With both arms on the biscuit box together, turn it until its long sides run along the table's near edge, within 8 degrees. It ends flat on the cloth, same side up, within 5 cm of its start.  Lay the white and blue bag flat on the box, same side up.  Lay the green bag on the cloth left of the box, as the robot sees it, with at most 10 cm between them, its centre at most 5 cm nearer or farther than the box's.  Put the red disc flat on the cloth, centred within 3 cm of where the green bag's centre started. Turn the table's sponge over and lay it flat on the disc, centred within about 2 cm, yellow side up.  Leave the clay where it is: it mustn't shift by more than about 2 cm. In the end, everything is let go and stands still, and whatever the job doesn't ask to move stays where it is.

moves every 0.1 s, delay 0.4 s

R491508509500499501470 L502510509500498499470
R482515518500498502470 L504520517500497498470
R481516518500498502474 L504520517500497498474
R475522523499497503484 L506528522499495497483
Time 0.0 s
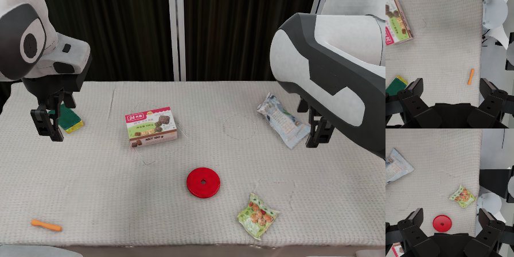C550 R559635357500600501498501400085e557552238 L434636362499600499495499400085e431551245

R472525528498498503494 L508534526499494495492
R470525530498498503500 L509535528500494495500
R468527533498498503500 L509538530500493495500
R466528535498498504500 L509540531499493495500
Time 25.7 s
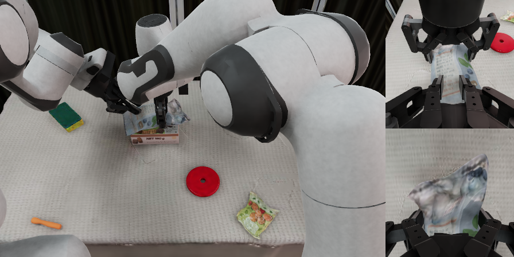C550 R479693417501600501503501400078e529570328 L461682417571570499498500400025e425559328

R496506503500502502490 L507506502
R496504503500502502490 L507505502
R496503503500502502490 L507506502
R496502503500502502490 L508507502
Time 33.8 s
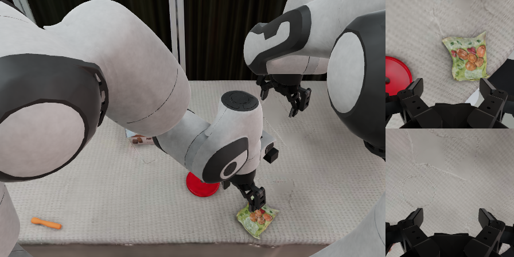C550 R559670405500600500571500430085e557548302 L531695348509599492565488425085e458552306

L515504497500496500500
L514503498500496500500
L514503498500496500500
L513503498500497500500
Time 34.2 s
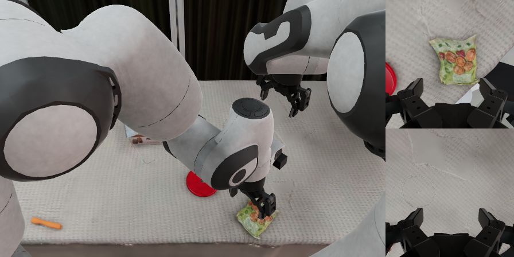C550 R559670405500600500571500430085e557548302 L536697344509599490568486428085e461553307

L512503499
L510502501
L508501502
L507501503
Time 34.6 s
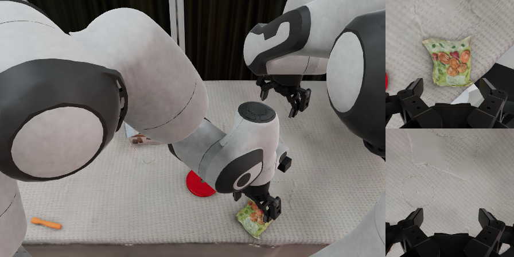C550 R559670405500600500571500430085e557548302 L538697342510599490570486430085e462554308

L507500504
L506500503
L504500502
L502501501
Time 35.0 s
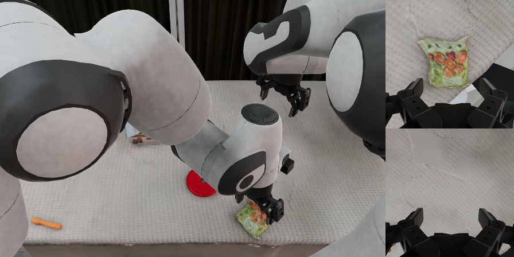C550 R559670405500600500571500430085e557548302 L540698341509599489570486431085e463554308

hold
hold
hold
hold
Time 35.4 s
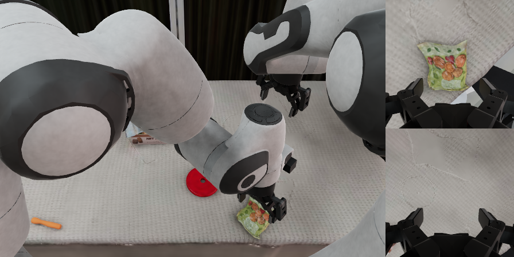C550 R559670405500600500571500430085e557548302 L541698342510599490571486431085e463555309

hold
hold
hold
hold
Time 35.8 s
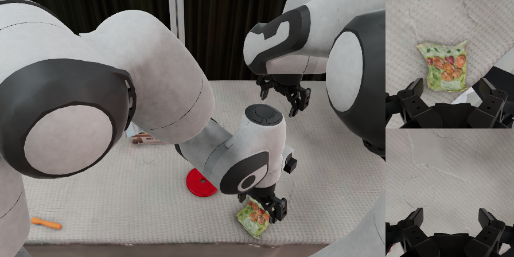C550 R559670405500600500571500430085e557548302 L541698342510599490571486431085e464555309

hold
L499509501
L498518503
L498519503
L498522504
L498522504
L499516505
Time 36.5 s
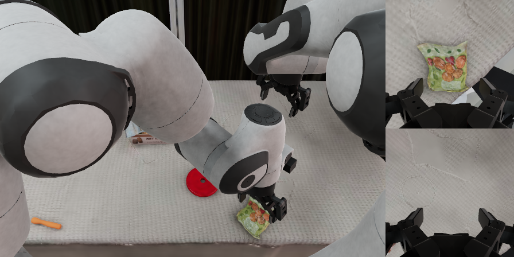C550 R559670405500600500571500430085e557548302 L541699342510599490571486431085e464555310

L501515504
L502513503
L502511503
L504509501
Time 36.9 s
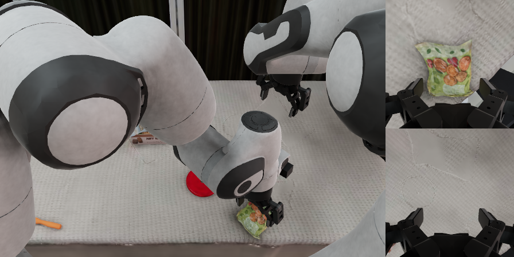C550 R559670405500600500571500430085e557548302 L541704342510599490571486431085e466558313

L505506500
L505506500504499503500
L504506500507499506500
L503507500509499508500
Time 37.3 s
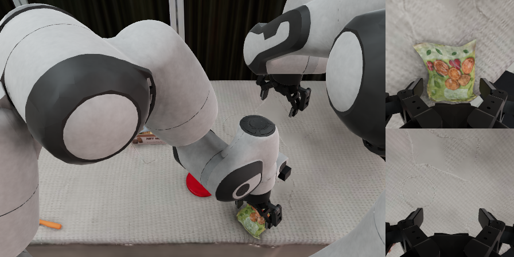C550 R559670405500600500571500430085e557548302 L541708342510599489571485431085e467560315

L504508499510499510500
L503506500507499507500
L501503502504499505500
L499501504502499504500
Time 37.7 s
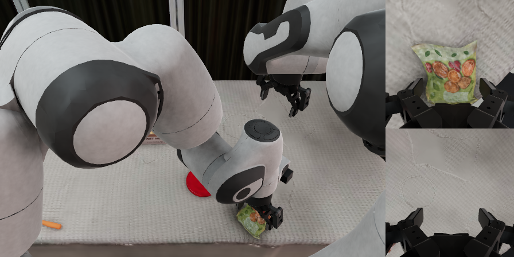C550 R559670405500600500571500430085e557548302 L541709342507599493571490431085e470561314

L497500507501499503500
L497500506501499503500
L498500504501499503500
L499500502
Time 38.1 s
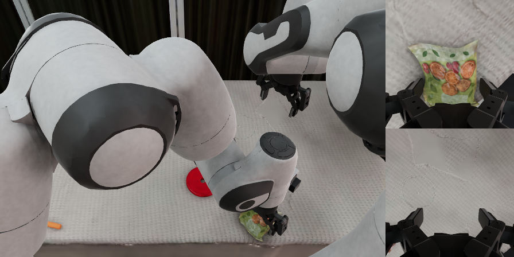C550 R559670405500600500571500430085e557548302 L543711340503600499572497430085e474561310

hold
hold
hold
hold
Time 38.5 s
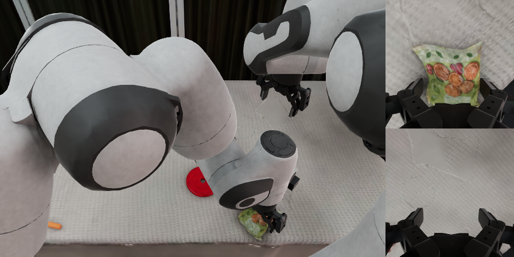C550 R559670405500600500571500430085e557548302 L542711342501600500572499431085e474561310

hold
hold
hold
hold
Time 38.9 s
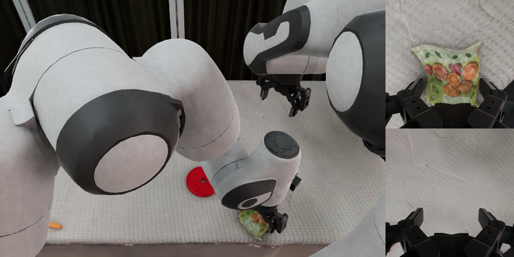C550 R559670405500600500571500430085e557548302 L542711342500600500572500431085e475562309

L500500500500500500460
L500500500500500500460
L500500500500500500460
L499500499500500500460
L499487500500500500460
L498473500500500500460
L487465507
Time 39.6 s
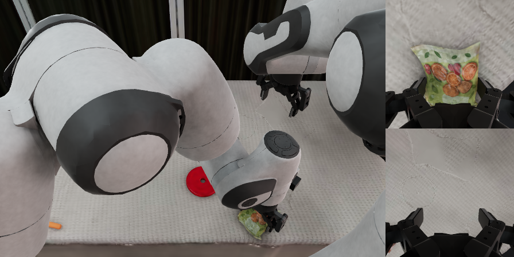C550 R560670405500600500571500430085e557548302 L542711342500600500572500431075e475561309

L476460512
L468461515
L459467516
L454472516
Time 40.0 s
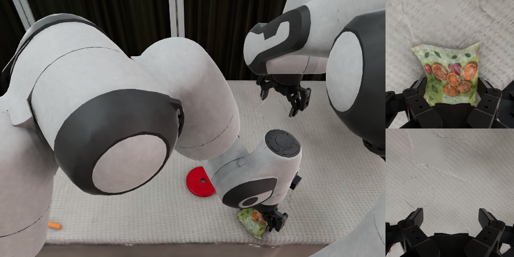C550 R560670405500600500571500430085e557548302 L542709342499600500573501431075e474561309

L452476515
L452478515498502498490
L452479515
L453479515
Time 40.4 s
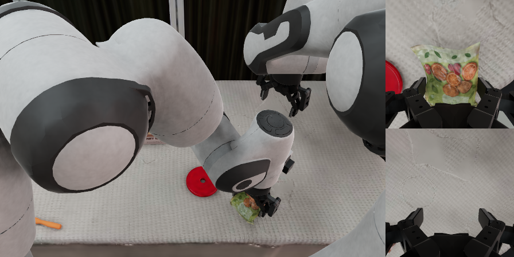C550 R560670405500600500571500430085e557548302 L535701349498600502573502432075e467556306

R493503494500501500467 L453478516
R487506488500503500467 L453478516
R481509484500504500472 L454478516
R473512478501505500481 L454479515
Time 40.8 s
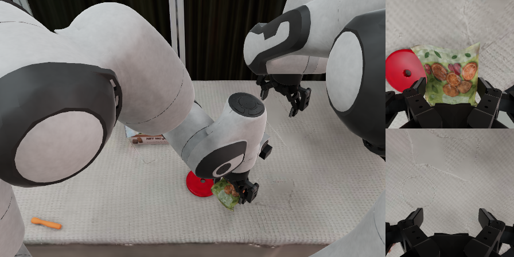C550 R560670405500600500571500430085e557548302 L523696356499600501573501431075e459552305

R467513475502505500491 L454479515
R465513474503505500500 L455480515
R464513473503506500500 L455480515
R465513472503506500500 L456480515
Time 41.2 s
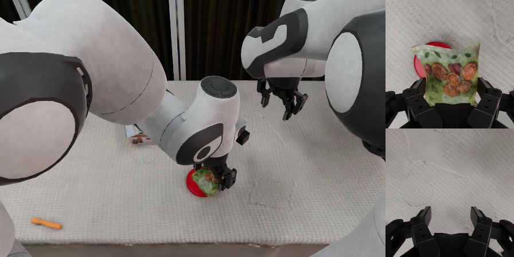C550 R557672402500600498570498428057e557548302 L510692363498600501573502431075e453549303

R466513472504506500500 L457481514
R468514473505506499500 L457481514
R469514474505506499500 L457481514
R470513475505506498500 L458482514
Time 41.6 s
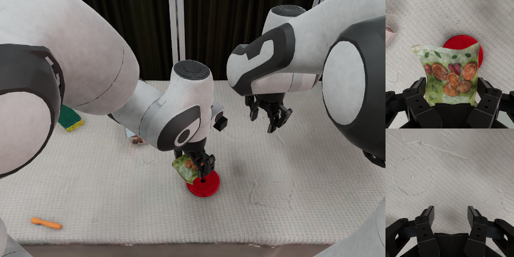C550 R548677395500600496566497425052e555547300 L497688370498600501573502431075e448547301

R471513477508506495500 L458484514
R472512479511505492500 L458486515
R473512479512505490500 L459488516
R472512478513505490500 L459490517
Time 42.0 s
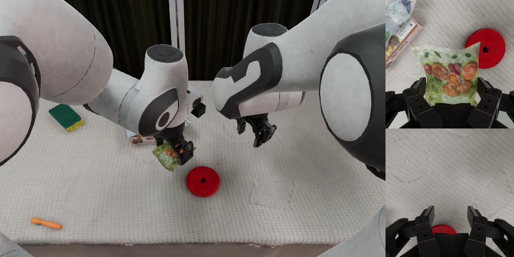C550 R538682386501600497561497421052e554546298 L484684377498600500573502431075e443546299

R472512478513506490500 L460492519
R472512479513506491500 L461493520
R471513479513505491500 L462495521
R470514480512505491500 L462498522
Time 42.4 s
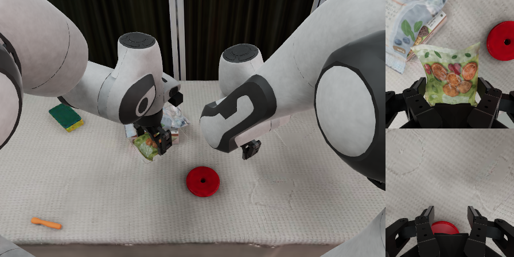C550 R532687380512599505557497418052e552546296 L471682383498600500573502432075e439545298

R471517479511505491500 L463500523
R472518479510506490500 L462502524
R473518480509506489500 L462503525
R473518482509506489500 L463504525
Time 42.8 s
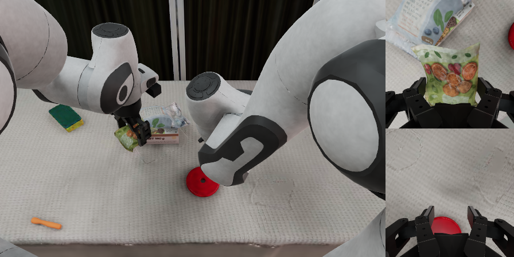C550 R525690374525595517553501416052e549546296 L458680389498600501573502432075e437546299

R476518488508505491500 L463504526
R480518492506504493500 L463504526
R484519495504503494500 L463503526
R489520498502502496500 L466512525
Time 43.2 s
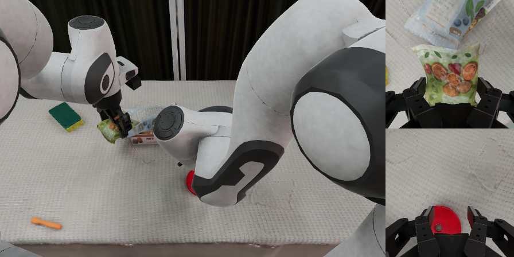C550 R518694367537589525550504413052e545547298 L445680396498600501573502431075e436547303

R491521499 L469521524
R493520500 L473526521
R494515500 L483537517
R495511500 L491544514
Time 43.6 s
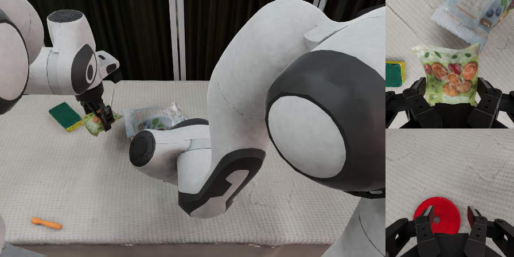C550 R514698364544584530547507412052e540550302 L432681403498600500573502432075e435548309

R495507500 L498546510
R495505500 L502535508
R496504500 L504530508502501498490
R496504499 L503524508503501498490
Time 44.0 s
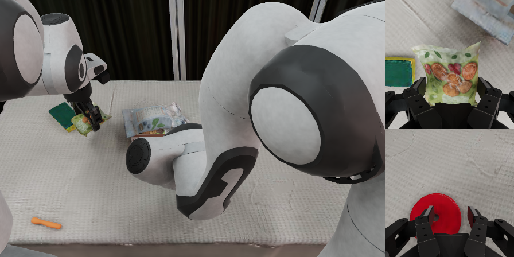C550 R513702364546584530547506412052e537552306 L424688407498600498573500431075e435552317

R496504499 L503521508503501497490
R497503499 L502518507503501497490
R498502499 L502516506503501497490
L502513506503500497490
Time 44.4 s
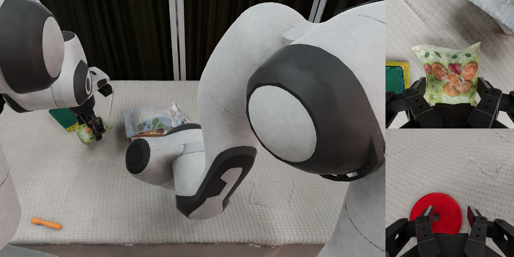C550 R513702364546584530546506412052e537552307 L423700407498600497573500431075e437557325

L502512506502500497490
L502508506502501497490
L502507507503501497490
L503508507503501497490
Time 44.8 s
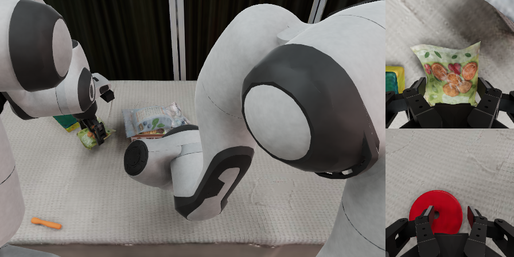C550 R512703364546584530546506412052e536553307 L423705408498600498573500431075e437560329

L503509506503501497490
L503508505503501498490
L502506505503501498490
L502503505503500498490
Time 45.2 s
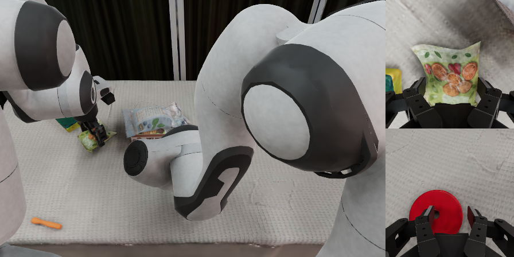C550 R512703364546584530546506412052e536553308 L423708408498600497573500431075e437561331

L502501506503500497490
L503500506503500497490
L503500505503500497490
L502500504
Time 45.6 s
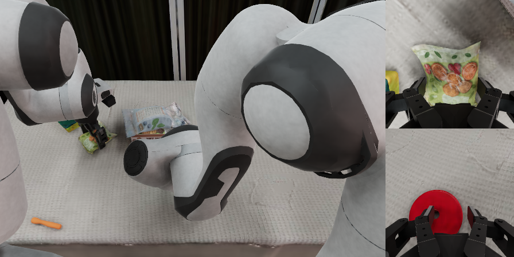C550 R512703364546584530546506412052e536553308 L423710408498600497572500431075e437563332

L501500502
hold
hold
hold
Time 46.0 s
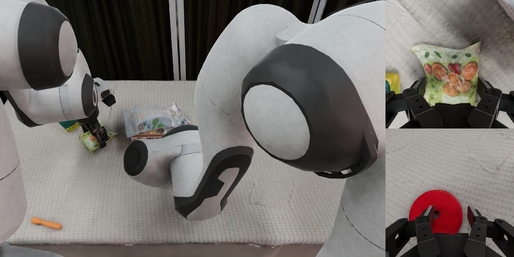C550 R512703364546584530546506412052e536553308 L424710409499600499573500431075e437563333

hold
R501501501 L500500499500500500514
R501504502 L500500499500500500510
R501506501 L500500499500500500510
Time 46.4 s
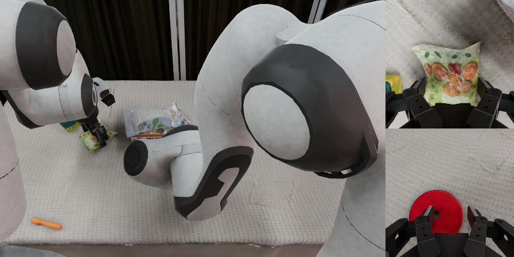C550 R512703364546584530546506412052e536553308 L424710409500600500573500431075e436563333

R501508501 L500500499500500500505
R501510500 L500493499
R501511500 L500487499
R501512500 L500479499
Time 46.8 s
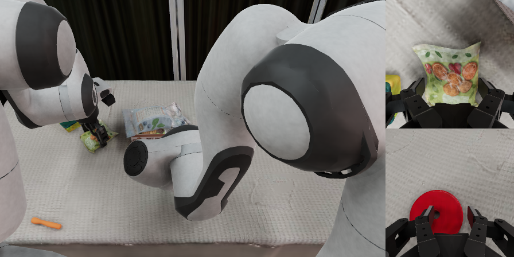C550 R512703364546584530547507412052e536553308 L424710409500600500572500431083e436563333

R501513500 L500472499
R500511501 L497465498499496501500
R500510501 L494461497498492501500
R499509502 L490465498497487501500
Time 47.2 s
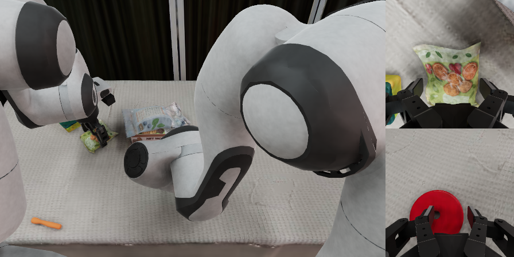C550 R512704364546583531547507412052e536553308 L424710410500600501572500431085e436562332

R499508502 L488472500497483501500
R499508503 L488480501497479502500
R499508502 L489487501497476502500
R499507502 L490491502497475502500
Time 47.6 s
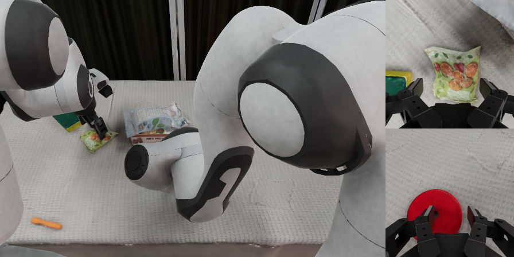C550 R512705364546583531547507412052e536554309 L423703412501600502575501434085e436560329

R499506501 L490492503497474501500
R499504501 L489493505497473501500
R498502500 L488494507497472501500
L488496508497472501500
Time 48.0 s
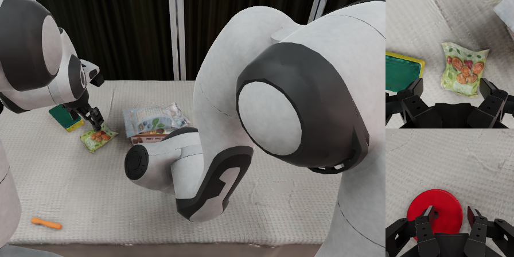C550 R512706364546583531547507412052e535554310 L419697413501600502587500450085e435558326

R498499499 L488497509497471500500
R498499499 L488499510497471500500
L488499510497472500500
L488499510497472501500
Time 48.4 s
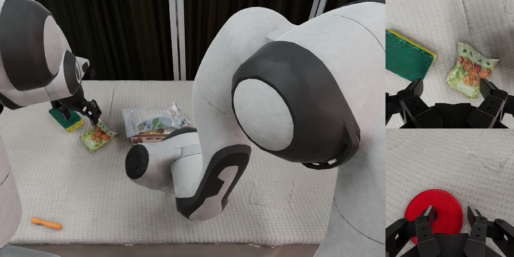C550 R513707364547583530546506411052e535555311 L415696415501600502597500474085e435558327

L489499510497472501500
L489499510497472501500
L489499510497472501500
L489499510497472501500
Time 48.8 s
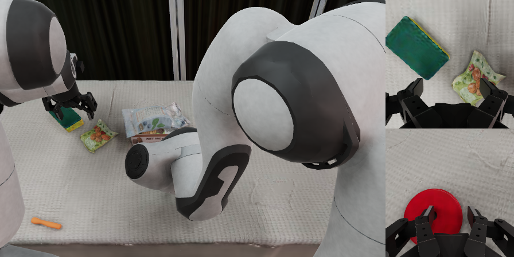C550 R512707364546584530546506412052e535555311 L411695417501600503600499502085e436559328

L488498510497471500500
L489498510497473500500
L490498509497476501500
L492498508497479501500
